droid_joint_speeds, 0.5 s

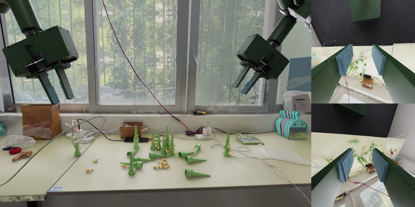R joints 31 87 -117 13 69 -123 20, 632 -292 370, 0 53 -85, -14 84 52, 35. L joints -73 70 58 -63 8 -104 -21, 498 249 352, -1 -33 -94, 6 94 -33, 37. Torso joints 371. Base. Head 0 10. Camera 114 -2 396, 99 1 -16, 1 -100 0

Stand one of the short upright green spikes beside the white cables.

[0.00, 0.00, 0.00, 0.00, 0.00, 0.00, 0.00, 0.58, 0.00, 0.00, 0.00, 0.00, 0.00, 0.00, 0.00, 0.58, 0.000, 0.047, 0.015, 0.000, 0.00, 0.00]
